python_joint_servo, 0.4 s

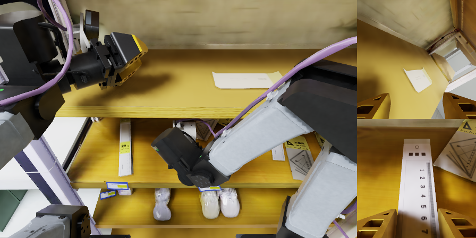R joints 60 92 30 15 43 38, 263 0 50, 84 9 -53, 9 -100 -3, 35. L joints -3 43 43 -1 50 -50, 247 89 350, 60 -80 -1, -50 -39 77, 45. Camera -155 6 526, 76 1 -65, 0 -100 -1
right.servo_j([1.043, 1.606, 0.528, 0.258, 0.753, 0.662])
right.gripper.move(0.035)
left.servo_j([-0.055, 0.757, 0.748, -0.011, 0.869, -0.873])
left.gripper.move(0.045)

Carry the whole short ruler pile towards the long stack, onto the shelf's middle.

right.servo_j([1.025, 1.683, 0.551, 0.311, 0.796, 0.638])
right.gripper.move(0.022)
